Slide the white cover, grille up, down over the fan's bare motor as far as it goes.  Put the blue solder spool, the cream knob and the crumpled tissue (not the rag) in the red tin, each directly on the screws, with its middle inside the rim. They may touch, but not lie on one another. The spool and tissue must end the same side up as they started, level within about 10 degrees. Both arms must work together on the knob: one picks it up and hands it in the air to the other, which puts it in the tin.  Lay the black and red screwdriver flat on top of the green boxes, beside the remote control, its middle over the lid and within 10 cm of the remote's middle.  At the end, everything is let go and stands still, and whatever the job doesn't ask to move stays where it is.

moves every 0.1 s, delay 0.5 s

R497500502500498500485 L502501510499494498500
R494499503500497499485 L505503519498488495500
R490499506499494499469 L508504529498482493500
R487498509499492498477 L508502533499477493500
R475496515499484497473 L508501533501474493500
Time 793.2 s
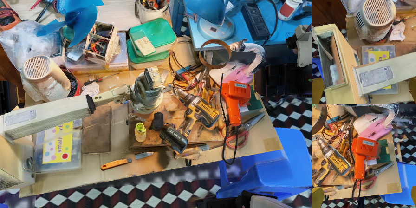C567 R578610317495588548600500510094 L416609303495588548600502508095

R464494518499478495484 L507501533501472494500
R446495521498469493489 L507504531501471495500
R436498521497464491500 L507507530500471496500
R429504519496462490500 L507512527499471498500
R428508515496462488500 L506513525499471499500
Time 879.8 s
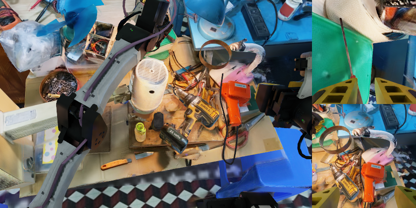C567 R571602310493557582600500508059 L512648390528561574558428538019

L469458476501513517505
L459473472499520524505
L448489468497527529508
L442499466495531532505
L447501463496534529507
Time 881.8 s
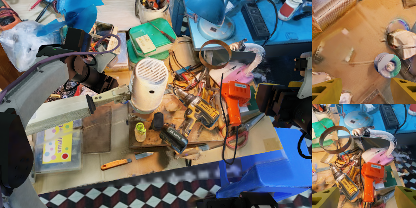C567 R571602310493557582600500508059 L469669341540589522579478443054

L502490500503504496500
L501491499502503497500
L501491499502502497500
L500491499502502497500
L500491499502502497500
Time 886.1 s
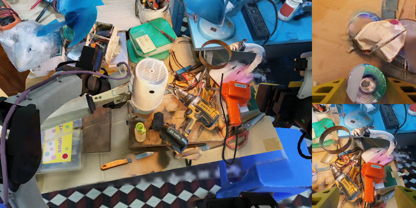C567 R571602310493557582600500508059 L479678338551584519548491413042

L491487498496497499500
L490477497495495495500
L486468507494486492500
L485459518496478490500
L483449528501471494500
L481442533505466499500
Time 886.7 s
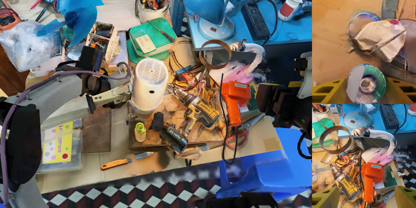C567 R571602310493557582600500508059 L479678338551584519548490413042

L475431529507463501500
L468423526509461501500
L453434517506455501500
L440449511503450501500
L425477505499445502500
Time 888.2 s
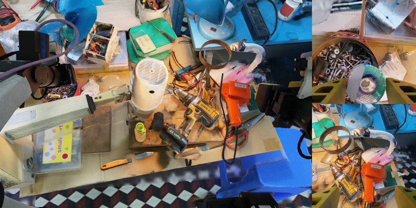C567 R571602310493557582600500508059 L429659344493587549596493526042

L490501503502494504500
L491501503502495503500
L491501502502495503500
L491501502501496503500
L491502502501496503500
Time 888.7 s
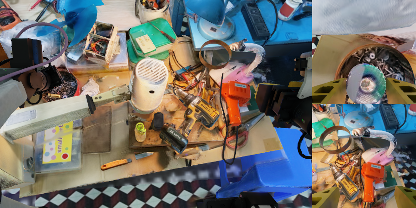C567 R571602310493557582600500508059 L418661343478585548587495549042

L492501502501496503500
L491501502501496503500
L491501502501496503500
L491501502501496503500
L491501502501496503500
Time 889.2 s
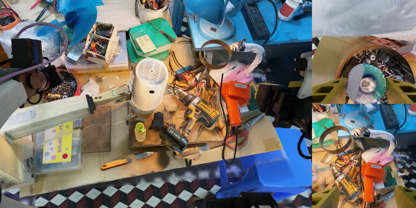C567 R571602310493557582600500508059 L418661343477584549587495550042

L492501502501496503500
L492501502501496503500
L495501501501497502500
L496501501501498502500
L496501501
L497501500
L497501500
L497501500
L497501500
L497501500
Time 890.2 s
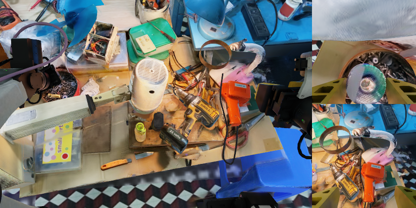C567 R571602310493557582600500508059 L417661343475583549586495552042

L497501500
L497501500
L498501500
L498501500
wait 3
L499509500
L498516501
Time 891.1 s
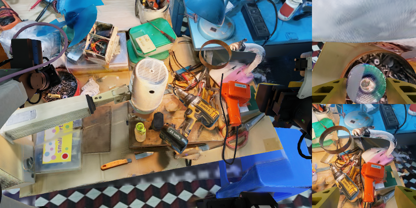C567 R571602310493557582600500508059 L416661343473583549585496552042

L498520500499499500500
L498518501
L499512502
L500511502
L500511500
L501511498
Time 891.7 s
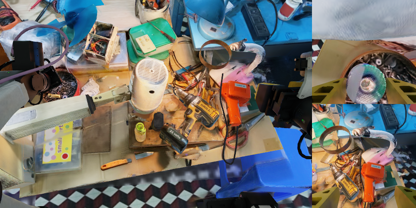C567 R571602310493557582600500508059 L416664343473583548585497553042

L501511496497500500514
L501511495497500500513
L502510495497500500508
L502504497
hold
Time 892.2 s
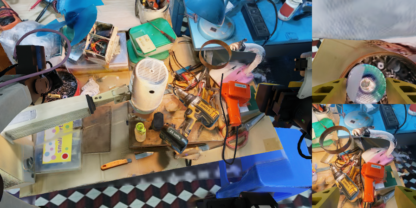C567 R571602310493557582600500508059 L415667345472581551585496553042

L502501500
L503490498
L505480496
L511467496499500496500
L517454498501500492500
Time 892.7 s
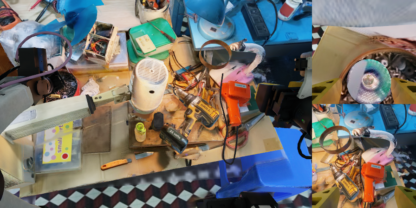C567 R571602310493557582600500508059 L415669344471582549584497554054

L531455504503499484500
L545465505502498476500
L556482501497497470505
L561494497493496467505
L560502494489494467505
L560508491486494467500
L557510489484494470500
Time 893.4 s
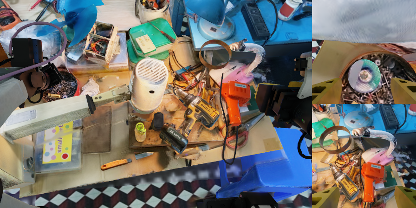C567 R571602310493557582600500508059 L417661344475584548582491557054

L555508488483494473500
L551509488483496478500
L548512486482498482500
L546513485483505488506
L544513484484511493506
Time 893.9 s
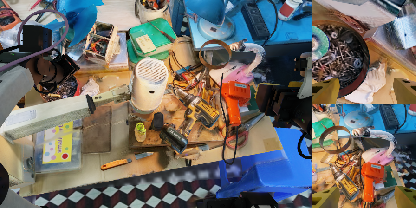C567 R571602310493557582600500508059 L435660346502590543570468564060

L545505488488513496506
L546496492491513497500
L545495492490505497500
L544498490487497496500
L539508482481490495505
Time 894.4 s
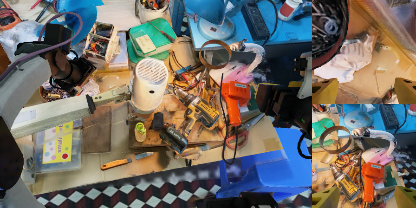C567 R571602310493557582600500508060 L450666345518595527561468572064

L535517476475486494505
L534518471471488491505
L535514470470490487500
L537502470471494481500
L539492470472497477500
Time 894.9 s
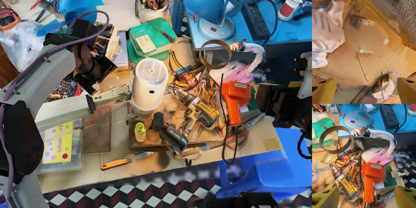C567 R571602310493557582600500508060 L466667346521596518565472570069

L540480472474500474500
L540474474475501471500
L531477475480501478500
L521482477484501485500
L512487480489501491500
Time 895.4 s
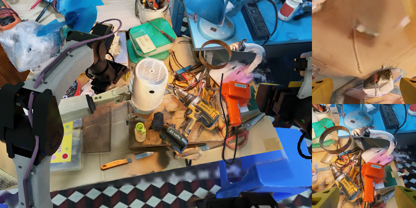C567 R571602310493557582600500508060 L477675342532595496553486583074

L509489484491501493500
L507491486492501495500
L506492486493501495500
L506492487493501496500
L506492487493501496500
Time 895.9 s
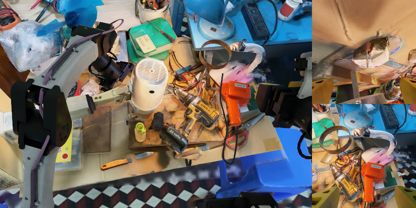C567 R571602310493557582600500508060 L486671339552583481550488586074

L506492487493502496500
L505493487493501496500
L505492487493501496500
L506493488493501496500
L506493488493501496500
L506493488493501496500
L506493488493501496500
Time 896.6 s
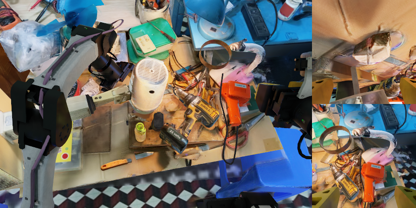C567 R571602310493557582600500508060 L487670338553582480550489586074

L506493488494501496500
L505494488494501497500
L503496490495501498500
L502496491496501498500
L502497492497501499500
L502497493497501499500
L502497493497501499500
L502497493497501499500
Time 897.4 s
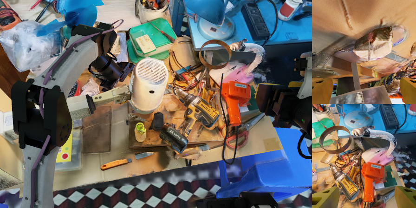C567 R571602310493557582600500508060 L488669337555581478549490586074

L502498493497501499500
L502497493497501499500
L504503496499504501500
L507508499501507503500
L509513501502509505500
L509516500503510507500
L508517499503510507500
L507517501504510507500
L504518500503507506500
